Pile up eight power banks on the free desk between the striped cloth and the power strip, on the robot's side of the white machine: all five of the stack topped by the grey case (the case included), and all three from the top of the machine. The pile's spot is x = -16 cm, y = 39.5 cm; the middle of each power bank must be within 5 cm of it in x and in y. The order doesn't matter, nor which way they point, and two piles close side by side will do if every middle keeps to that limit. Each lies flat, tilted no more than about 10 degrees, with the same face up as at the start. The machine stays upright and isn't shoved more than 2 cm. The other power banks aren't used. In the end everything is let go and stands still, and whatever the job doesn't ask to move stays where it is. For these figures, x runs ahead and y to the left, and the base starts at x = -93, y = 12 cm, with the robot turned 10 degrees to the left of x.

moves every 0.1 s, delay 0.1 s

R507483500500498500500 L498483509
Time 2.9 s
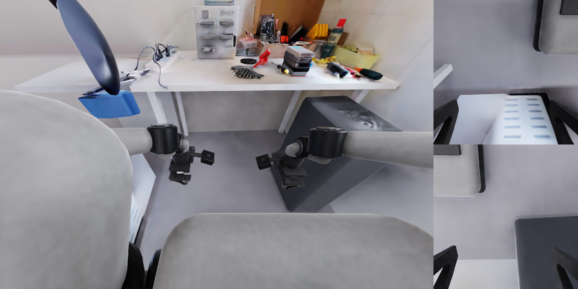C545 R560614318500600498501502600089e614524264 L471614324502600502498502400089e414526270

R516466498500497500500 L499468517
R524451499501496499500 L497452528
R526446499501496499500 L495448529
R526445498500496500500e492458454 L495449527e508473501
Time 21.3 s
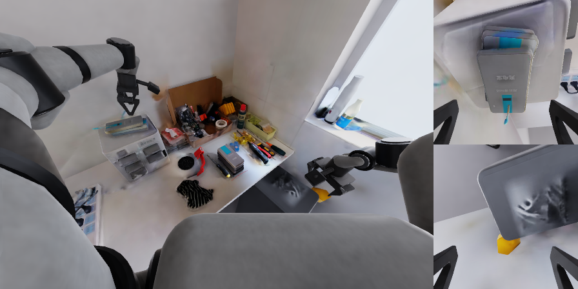C545 R601623316500600500465500594089e621514250 L409579373473596489541501409089e436517290

L490528495e503505503
L490526497
L498523502
L500525500
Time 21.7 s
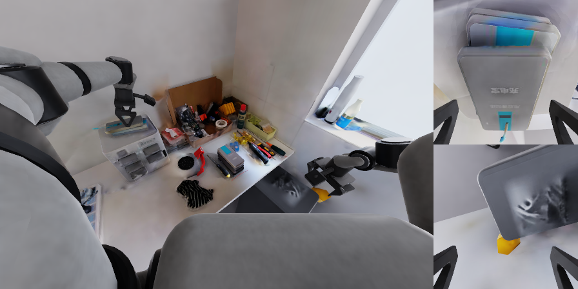C545 R601623316500600500465500594089e621514250 L404590370472595488544501410089e435521290

L502521500
L501516501
L502510503
L503508503
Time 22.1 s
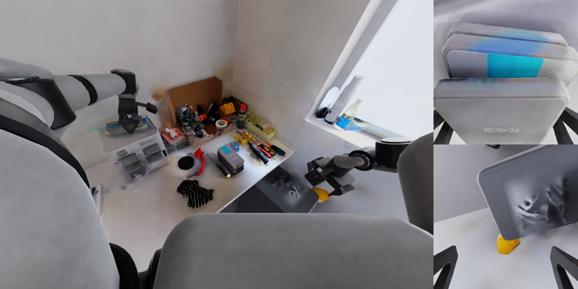C545 R601623316500600500465500594089e621514250 L403598370473595487544500410089e435524291

L503504503e506498504
L502502503e506497504
L503500503501501500460
L503500503501501500460
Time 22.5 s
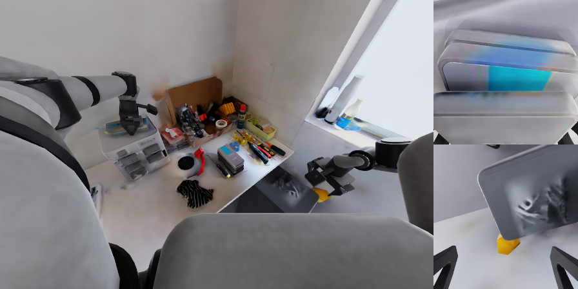C545 R601623316500600500465500594089e621514250 L403599370474596488544501410075e436524292

L502500502500501500474
L502500501499501500479
L502500501500501500479
L504500501500501500479
L502495501
L501490501
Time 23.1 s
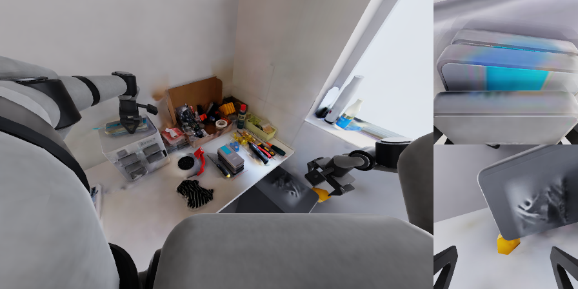C545 R601623316500600500465500594089e621514250 L403599370473596488544501410072e436524292

L501485501
L501483500
L506478503
L511472508
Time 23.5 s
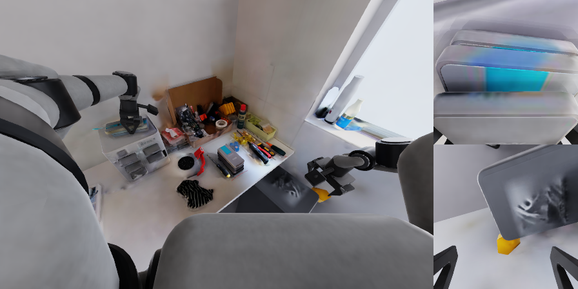C545 R601623316500600500465500594089e621514250 L405598369474595485544498410071e437523292

L508475509
L504482507e506490501
L501489504e505493501
L499489504
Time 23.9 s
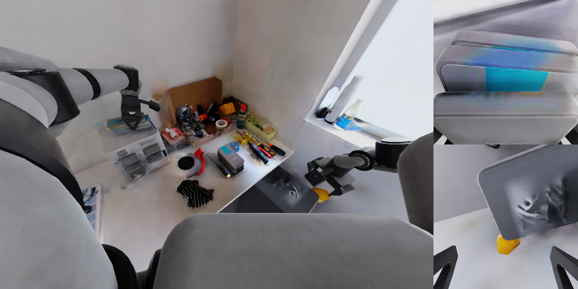C545 R601623316500600500465500594089e621514250 L408595370474595485543497410071e438521292

L498488505
L498488505
L498489504
L499493503
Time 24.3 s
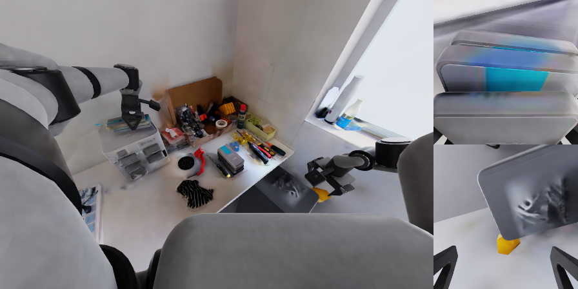C545 R601623316500600500465500594089e621514250 L408593371474596487543499410071e438521292

L499497501
L499498500
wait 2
L504498486
L508498471
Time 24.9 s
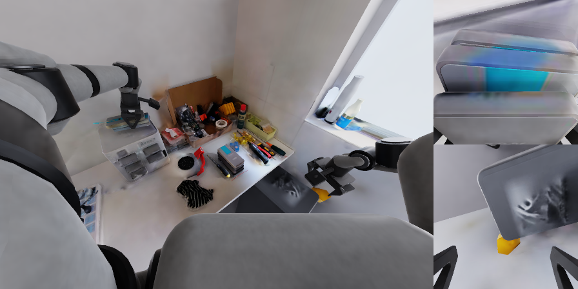C545 R601623316500600500465500594089e621514250 L408592370473596488542500409071e437519290

L508498470
L500496469
L503495467
L509496463
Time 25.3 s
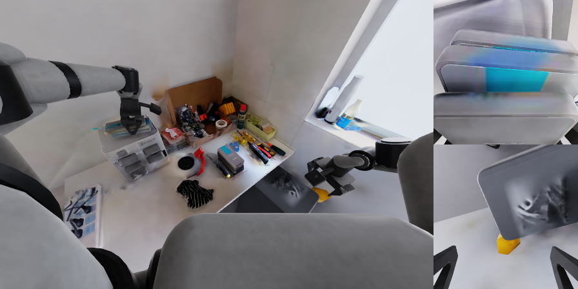C545 R601623316500600500465500594089e621514250 L413592358473595487542500409071e432514281

L505498475
L503497475500500500490
L505497469500501500490
L509498461499502499490
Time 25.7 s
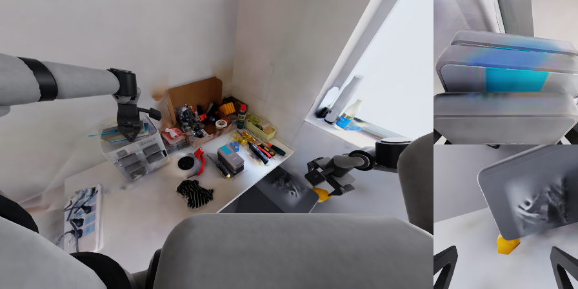C545 R601623316500600500465500594089e621514250 L416592347473596488540500408071e428509273

L504499476
L504499477501505500490
L507499472501512500490
L507501469499512500490
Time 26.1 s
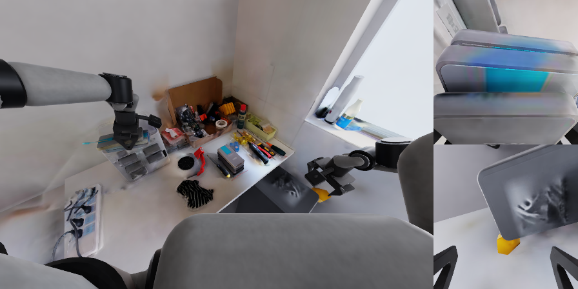C545 R601623316500600500465500594089e621514250 L420592336473596491531500405071e425505263

L504503470500511500490
L508503470501514500490
L508503472500512499490
L507507473500511499490
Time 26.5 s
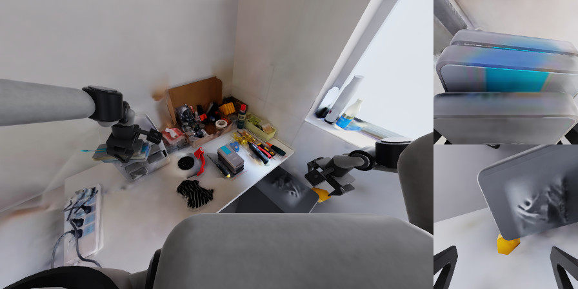C545 R601623316500600500465500594089e621514250 L424595324472596494514498401071e423503250

L507510472501514500490
L507510473500512500490
L508515473499511499490
L508517476501514500490
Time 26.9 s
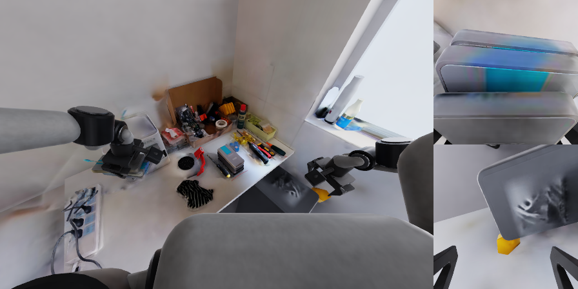C545 R601623316500600500465500594089e621514250 L425599315470596501496499400071e423503241

L508517477500512499490
L507522478499511499490
L505524483500514500490
L507524482499512499490
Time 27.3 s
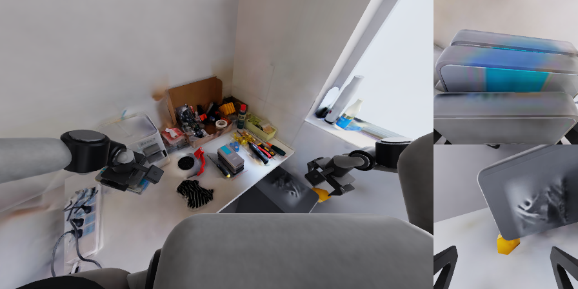C545 R601623316500600500465500594089e621514250 L428607308470595509476501403071e422504236

L507528482498512499490
L506532484499514499490
L506530485498512499490
L503531489498512500490
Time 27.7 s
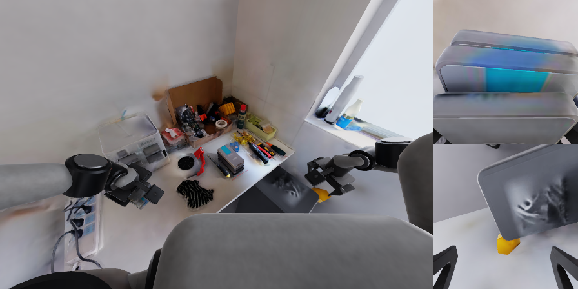C545 R601623316500600500465500594089e621514250 L429618302473595513460501408071e421506237

L505536490498515499490e492514518
L504531491497513499490e491515514
L503535486496509499490
L502540483496509499490
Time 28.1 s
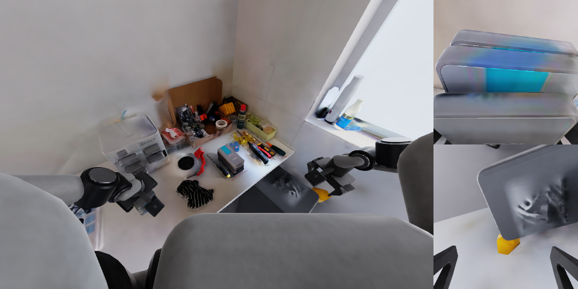C545 R601623316500600500465500594089e621514250 L431629302476595518444501417071e419511245

L501535491498510500490
L504532494498506499490
L503530495
L502527496
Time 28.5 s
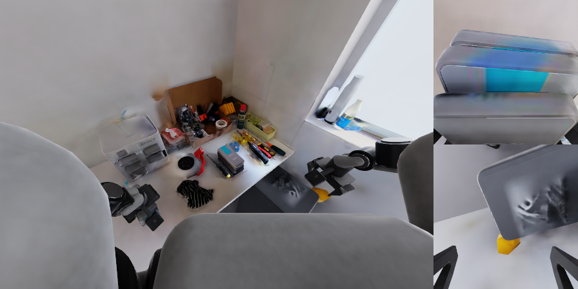C545 R601623316500600500465500594089e621514250 L429641301477595519436500423071e418517252

L505524494e496520511
L504519494e496517507
L501515494
L499514488497498500490
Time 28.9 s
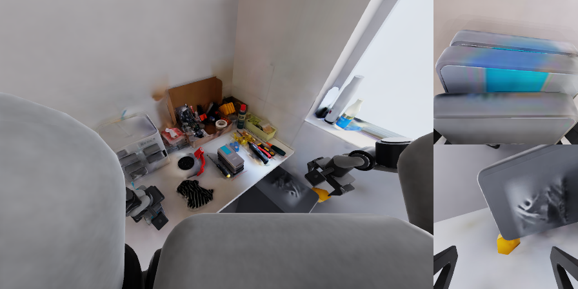C545 R601623316500600500465500594089e621514250 L431648302478596520436501423071e417523258

L499512492
L504510494
L504509496
L502508496
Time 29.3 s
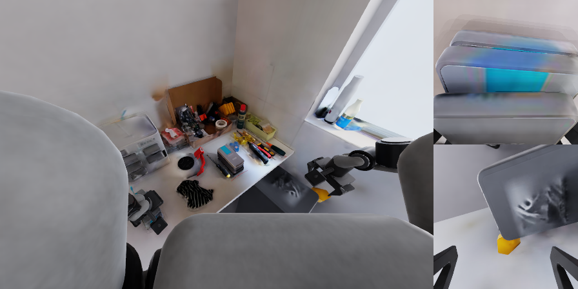C545 R601623316500600500465500594089e621514250 L430652300477596518436499423071e417525259

L501508497
L502507496
L502505495499499500519
L502503495499499500519
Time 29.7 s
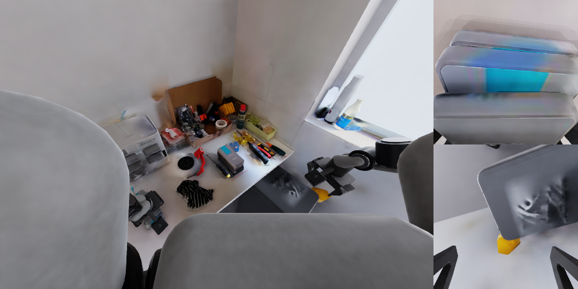C545 R601623316500600500465500594089e621514250 L430653300477596518436499423073e417527260

L502503495499499499516
L503503493
L502503493
L501502494
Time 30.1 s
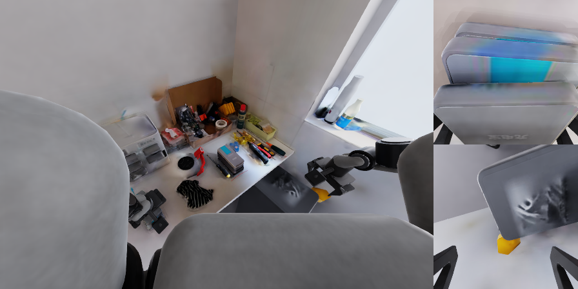C545 R601623316500600500465500594089e621514250 L430653301477595519437500423088e417527260

L501501496
L501501496
L501500497
L501500498
hold
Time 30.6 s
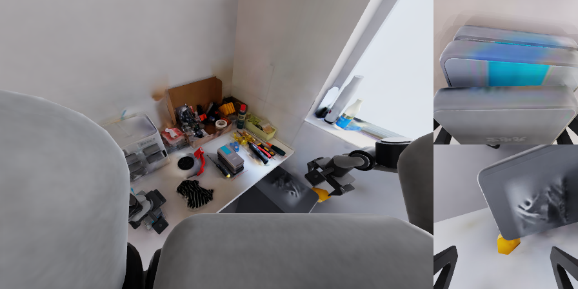C545 R601623316500600500465500594089e621514250 L430653300477596519437500422088e417525259

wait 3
L500481500
L500464500
L498447502
L492440506502500502500
L501440509
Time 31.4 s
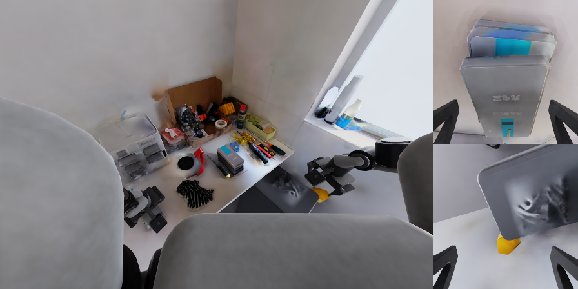C545 R601623316500600500465500594089e621514250 L432638299479596517436499423088e418517250

L508443513502501501500
L519463518501502500500
L524481522501502500500
L529491524501503500500
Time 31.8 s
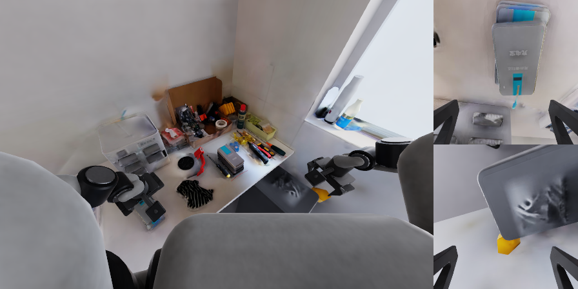C545 R601623316500600500465500593089e621514250 L437623305478596518436499424088e419510242

L535495521500505499500
L534498521499504499500
L534499520499503499500
L522499512
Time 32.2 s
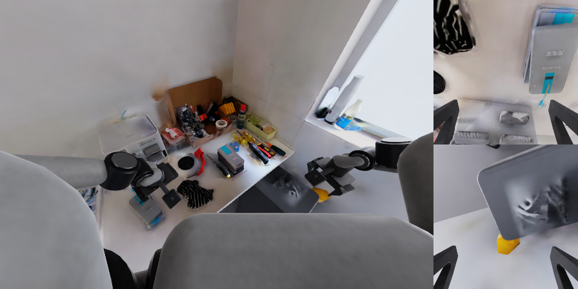C545 R601623316500600500465500594089e621514250 L450622314480596519432500427088e419512252

L522500511499503500500
L526499516499503500500
L534498522499504499500
L521499514
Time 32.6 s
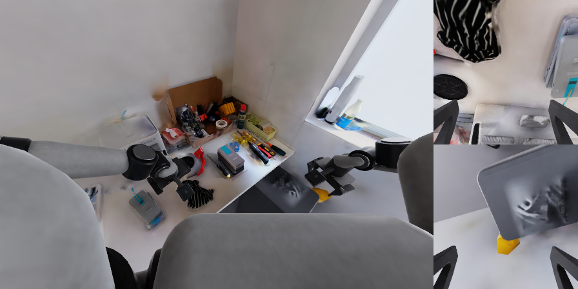C545 R601623316500600500465500594089e621514250 L461622320482597518429500430088e420515261

L518501512
L523500516499502500500
L532499522500504499500
L521498514
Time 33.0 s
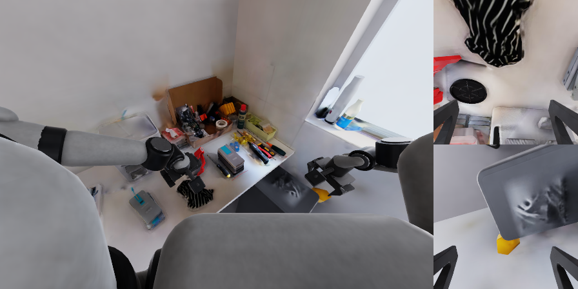C545 R601623316500600500465500594089e621514250 L470622327484597519427501432088e423519270

L520501510499502500500
L524500516499502500500
L532498523499503499500
L522498513
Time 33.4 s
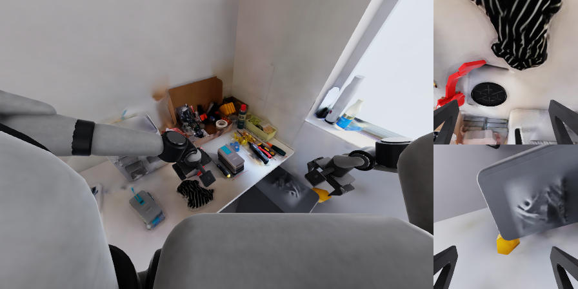C545 R601623316500600500465500594089e621514250 L479622333485597518425500434088e426522277

L520500511
L524501514499502500500
L533499521499503500500
L522498514
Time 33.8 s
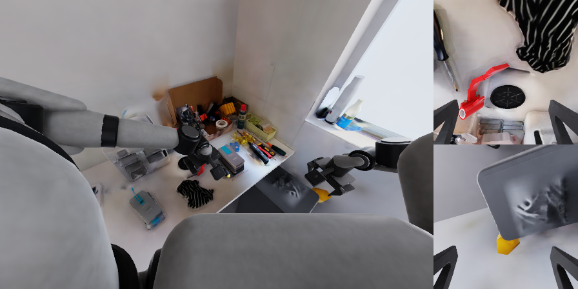C545 R601623316500600500465500594089e621514250 L488622339485597517423500436088e431526285

L522500511499503499500
L525501514499503499500
L531499521499503500500
L524497512500503499500
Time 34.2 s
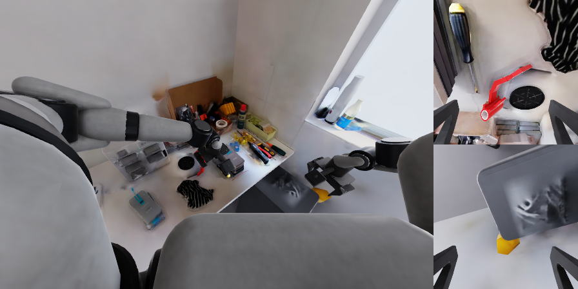C545 R601623316500600500465500594089e621514250 L497622346486598517421500438088e437530291

L523499511499503499500
L524500515
L527499518499502500500
L525498511500503499500
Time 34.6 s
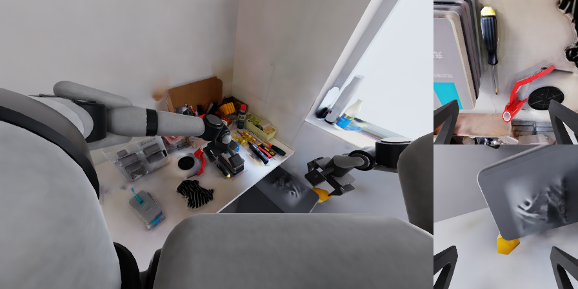C545 R601623316500600500465500594089e621514250 L506622352488598517420500440088e443533297

L518500508
L513500509
L513498509
L511498507
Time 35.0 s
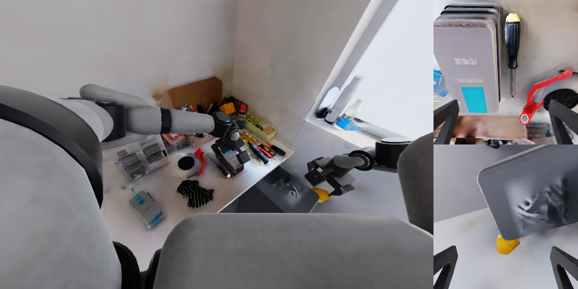C545 R601623316500600500465500594089e621514250 L512622355489598516419500441088e448536300

L508499505499501500500
L506499504
L505498504
L505499504
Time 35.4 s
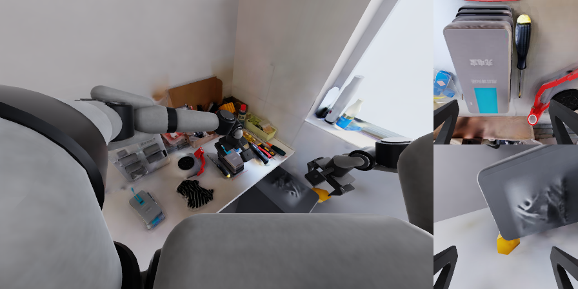C545 R601623316500600500465500594089e621514250 L515622356489598516419500442088e451537301

L505498505
L505498505
L504498503
L501498501
